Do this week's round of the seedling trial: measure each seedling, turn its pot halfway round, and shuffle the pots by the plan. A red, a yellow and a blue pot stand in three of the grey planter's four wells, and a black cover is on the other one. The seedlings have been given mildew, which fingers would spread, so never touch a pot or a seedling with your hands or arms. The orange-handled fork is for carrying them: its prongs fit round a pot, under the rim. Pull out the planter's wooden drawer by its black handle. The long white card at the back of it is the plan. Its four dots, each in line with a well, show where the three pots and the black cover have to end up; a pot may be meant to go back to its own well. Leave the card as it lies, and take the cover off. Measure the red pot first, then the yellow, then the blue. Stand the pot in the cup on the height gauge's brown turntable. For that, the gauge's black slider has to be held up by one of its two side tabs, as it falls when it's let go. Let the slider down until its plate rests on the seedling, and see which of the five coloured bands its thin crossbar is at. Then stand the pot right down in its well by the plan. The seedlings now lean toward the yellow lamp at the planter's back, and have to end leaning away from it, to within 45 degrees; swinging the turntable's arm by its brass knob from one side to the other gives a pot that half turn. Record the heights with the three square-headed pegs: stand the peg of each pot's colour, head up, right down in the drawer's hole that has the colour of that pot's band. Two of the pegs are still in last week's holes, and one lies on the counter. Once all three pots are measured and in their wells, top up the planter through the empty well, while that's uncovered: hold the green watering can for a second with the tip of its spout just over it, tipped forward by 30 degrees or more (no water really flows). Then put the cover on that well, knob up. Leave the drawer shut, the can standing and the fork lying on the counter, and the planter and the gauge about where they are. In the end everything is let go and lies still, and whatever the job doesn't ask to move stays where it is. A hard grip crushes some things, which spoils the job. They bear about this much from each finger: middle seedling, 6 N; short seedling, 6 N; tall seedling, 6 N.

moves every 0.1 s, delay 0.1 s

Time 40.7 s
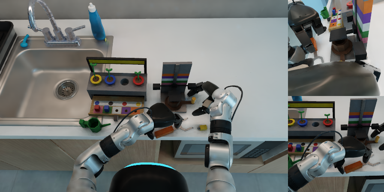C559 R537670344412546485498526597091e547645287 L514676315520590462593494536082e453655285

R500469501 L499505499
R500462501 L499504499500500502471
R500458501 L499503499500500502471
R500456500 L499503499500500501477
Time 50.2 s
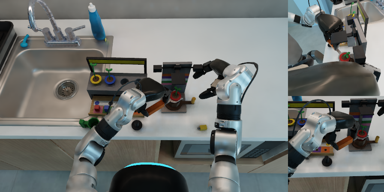C559 R537641344413547486498526597091e549632292 L507661332527590466583496556067e454647292

L499511501
L498511500
L498509500
L499506500
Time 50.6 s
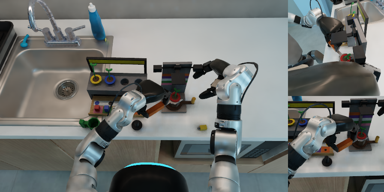C559 R537641344413547486498526597091e549632292 L507663332527590466582496557067e454648291

L499504500
L498504500
L498504500
L498503500
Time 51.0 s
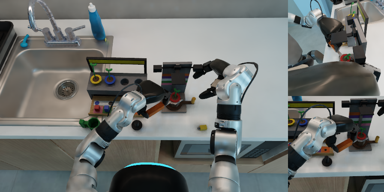C559 R537641344413547486498526597091e549632292 L507664332527590466582496556067e454648291

L499502500
hold
hold
hold
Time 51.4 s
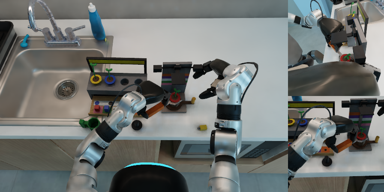C559 R537641344413547486498526597091e549632292 L507664332527590467582497557067e454648290

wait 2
L495500497
L490499493
L486499490499499500490
L485498489
